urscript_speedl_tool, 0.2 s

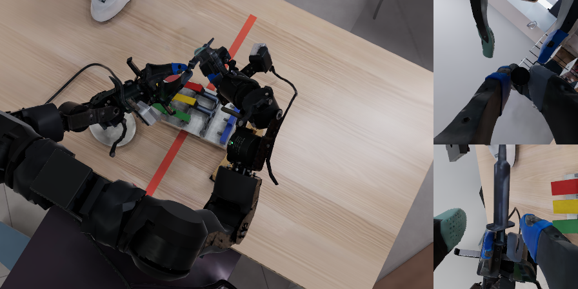R -25 1127 482, -54 51 67, 37 86 -35, 46. L -62 1145 468, 87 -41 27, 49 76 -43, 13. Camera 1370, 0 96 26, 100 0 0

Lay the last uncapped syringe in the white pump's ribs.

speedl(in_tool([-0.002, 0.007, 0.087, -0.01, -0.01, 0.00]), a=5) # right
rq_move(127) # right
speedl(in_tool([0.012, -0.004, 0.005, -0.01, 0.02, 0.02]), a=5) # left
rq_move(255) # left
